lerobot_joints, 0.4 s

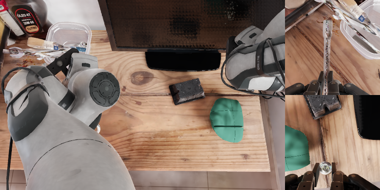R joints -21 23 6 -141 -10 163 -88, 460 -386 115, -1 -1 -100, 99 -13 0, 24. L joints -100 42 62 -153 -5 167 -83, 417 195 152, 30 51 -80, 73 -67 -16, 11. Camera 153 -60 884, 31 1 -95, 1 -100 0
{"right_j1.pos": -20.6, "right_j2.pos": 23.4, "right_j3.pos": 6.2, "right_j4.pos": -140.6, "right_j5.pos": -10.3, "right_j6.pos": 163.4, "right_j7.pos": -87.9, "right_grip.pos": 27, "left_j1.pos": -100.2, "left_j2.pos": 42.1, "left_j3.pos": 61.7, "left_j4.pos": -153.0, "left_j5.pos": -4.9, "left_j6.pos": 166.7, "left_j7.pos": -83.4, "left_grip.pos": 13}

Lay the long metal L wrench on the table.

{"right_j1.pos": -20.6, "right_j2.pos": 23.4, "right_j3.pos": 6.2, "right_j4.pos": -140.6, "right_j5.pos": -10.3, "right_j6.pos": 163.4, "right_j7.pos": -87.9, "right_grip.pos": 0, "left_j1.pos": -95.2, "left_j2.pos": 42.9, "left_j3.pos": 54.8, "left_j4.pos": -149.1, "left_j5.pos": 0.6, "left_j6.pos": 165.0, "left_j7.pos": -74.0, "left_grip.pos": 0}
